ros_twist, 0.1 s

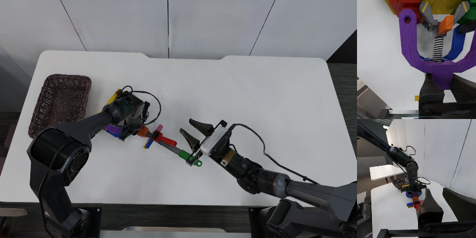R 247 -33 273, 67 74 -8, 74 -67 0, 35. L 326 151 84, 8 7 -99, 85 -52 3, 36. Camera -9 15 903, 41 -3 -91, -1 -100 3

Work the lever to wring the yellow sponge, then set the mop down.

right_twist: {linear: {x: 0.000, y: 0.000, z: 0.000}, angular: {x: 0.00, y: 0.00, z: 0.00}}
right_gripper: {position: 0.035}
left_twist: {linear: {x: -0.003, y: -0.005, z: -0.029}, angular: {x: 0.00, y: 0.00, z: 0.00}}
left_gripper: {position: 0.000}
